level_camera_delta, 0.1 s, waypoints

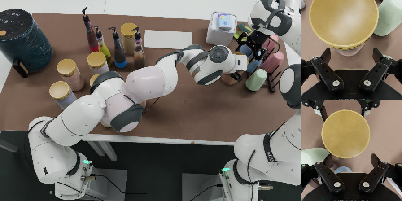R 469 931 708, -27 94 -19, -59 -1 81, 88. L 410 967 639, 45 83 32, 59 -1 -81, 87. Camera 1077, 0 90 44, 100 0 0

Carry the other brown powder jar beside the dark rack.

R508457494498498501500 L491433505504498496501
